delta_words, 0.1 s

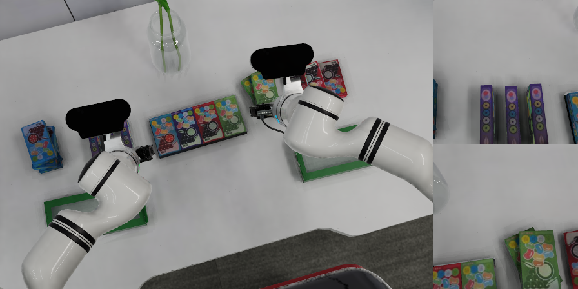R 113 989 349, -6 93 36, 99 -1 17, 61. L -166 993 257, -9 93 36, 97 0 24, 33. Camera 1077, 0 96 27, 100 0 0

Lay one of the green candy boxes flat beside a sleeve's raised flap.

R left 6 away 2 tipaway 0 L right 0 close 1
